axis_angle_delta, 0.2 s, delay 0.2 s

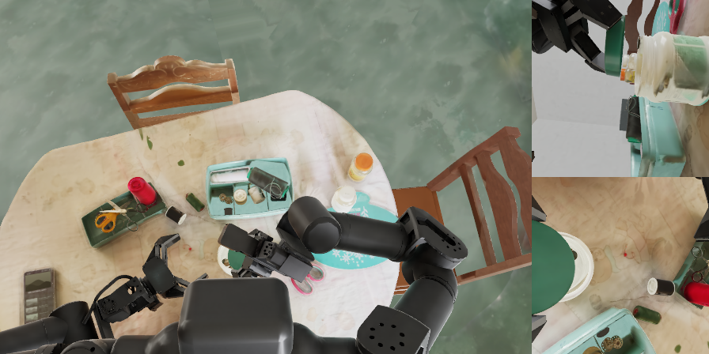R 234 12 118, 19 47 -86, 93 -37 0, 84. L 229 111 185, 62 -78 -8, 78 62 -7, 107. Camera 54 -44 1171, 34 0 -94, 1 -100 0

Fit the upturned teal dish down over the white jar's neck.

right position: 0.1 0.0 0.0; rotation: 0.30 -0.83 -0.46 0.1; gripper: 7.3
left position: -0.1 0.3 0.2; rotation: -0.48 0.86 0.14 0.9
